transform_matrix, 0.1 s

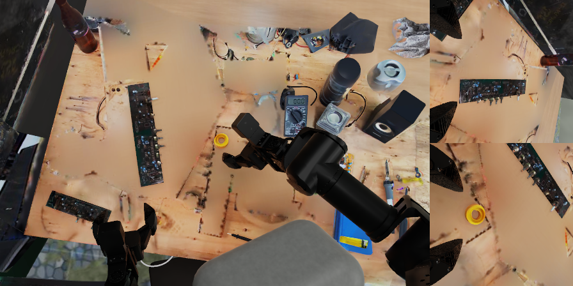R 444 -54 62, 42 38 -83, 67 -74 0, 74. L 316 249 129, 79 0 -61, 0 -100 0, 92. Camera 154 49 1220, 25 -4 -97, -17 -98 0
right matrix: 0.614 0.668 0.421 0.444 0.553 -0.744 0.375 -0.054 0.564 0.002 -0.826 0.062; gripper: 0.074
left matrix: 0.615 0.000 0.789 0.316 0.003 -1.000 -0.003 0.249 0.789 0.004 -0.615 0.129; gripper: 0.092

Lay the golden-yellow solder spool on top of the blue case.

right matrix: 0.627 0.656 0.420 0.458 0.543 -0.755 0.368 -0.042 0.559 -0.003 -0.829 0.057; gripper: 0.075
